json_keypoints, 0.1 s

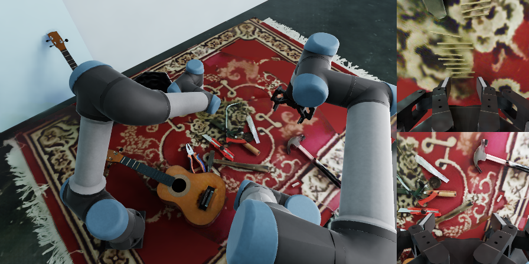R 324 -310 317, -4 -1 -100, -65 -76 3, 85. L 598 24 27, 2 1 -100, -48 87 0, 40. Camera -144 8 968, 53 0 -85, -2 -100 -2
{"right": {"points": [328.6, -309.3, 437.2, 358.3, -270.4, 315.7, 290.0, -350.0, 318.9]}, "left": {"points": [596.0, 22.3, 147.3, 583.6, 49.9, 27.4, 612.7, -2.6, 27.3]}}

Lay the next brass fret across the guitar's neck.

{"right": {"points": [328.6, -309.3, 437.1, 358.3, -270.4, 315.6, 289.9, -350.0, 318.8]}, "left": {"points": [596.1, 20.7, 144.2, 584.3, 48.4, 24.3, 613.2, -4.3, 24.3]}}
